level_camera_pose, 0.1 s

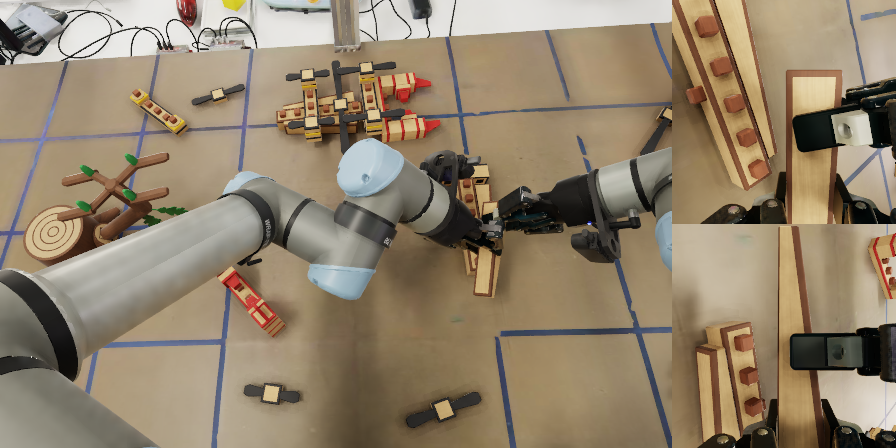R 221 677 300, -72 69 7, -69 -72 8, 30. L 205 680 258, 66 75 -7, 71 -65 -28, 32. Camera 786, -6 91 41, 100 7 0
R555669325428569507431428508030 L551670314566575493571435472032

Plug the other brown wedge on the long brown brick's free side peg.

R555669325428569507432428508005 L551670314566575493571435473000
